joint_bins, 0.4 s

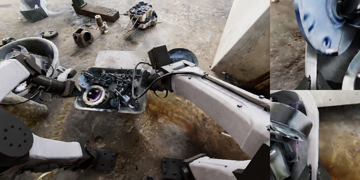R joints 25 92 61 -31 -10 30, 335 -12 94, 34 35 -87, 1 -93 -37, 7. L joints 36 94 66 -63 23 33, 262 308 91, 21 -33 -92, 1 -94 34, 7. Camera 58 -7 557, 46 9 -88, 10 -99 -5

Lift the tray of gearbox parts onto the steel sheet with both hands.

116 152 154 125 122 117 0 112 146 150 133 128 110 0
